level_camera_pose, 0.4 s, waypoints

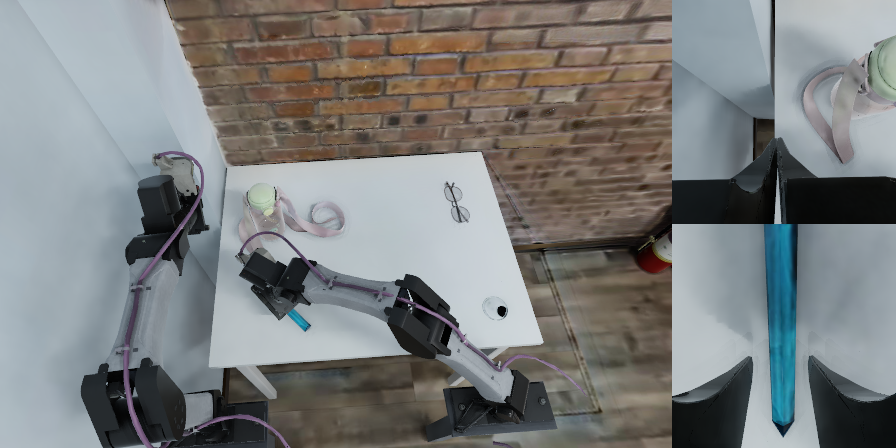R -140 970 350, -31 91 29, 69 0 72, 41. L -317 767 489, -6 56 83, 100 0 8, 0. Camera 1001, -1 86 51, 100 1 0
R465743337469591529569500572041 L421692372494556583600500508000

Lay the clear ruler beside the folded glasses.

R468750336475593525569499573042
